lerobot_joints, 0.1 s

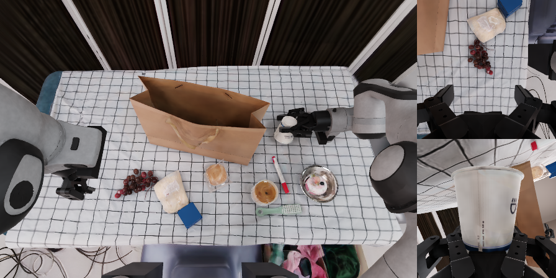R joints -32 52 5 -92 59 85 8, 569 -298 98, 1 98 -17, -93 7 35, 54. L joints 0 -41 0 -153 0 113 46, 337 244 322, 2 0 -100, -100 2 -2, 85. Camera 203 -24 842, 38 0 -93, 0 -100 0
{"right_j1.pos": -32.1, "right_j2.pos": 52.1, "right_j3.pos": 4.6, "right_j4.pos": -92.2, "right_j5.pos": 58.6, "right_j6.pos": 84.7, "right_j7.pos": 8.3, "right_grip.pos": 64, "left_j1.pos": -0.4, "left_j2.pos": -40.8, "left_j3.pos": -0.2, "left_j4.pos": -153.0, "left_j5.pos": -0.3, "left_j6.pos": 113.5, "left_j7.pos": 45.5, "left_grip.pos": 100}

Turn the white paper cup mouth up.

{"right_j1.pos": -30.6, "right_j2.pos": 46.4, "right_j3.pos": 2.4, "right_j4.pos": -100.2, "right_j5.pos": 63.3, "right_j6.pos": 86.4, "right_j7.pos": 33.3, "right_grip.pos": 64, "left_j1.pos": -0.4, "left_j2.pos": -40.8, "left_j3.pos": -0.2, "left_j4.pos": -153.0, "left_j5.pos": -0.3, "left_j6.pos": 113.5, "left_j7.pos": 45.5, "left_grip.pos": 100}
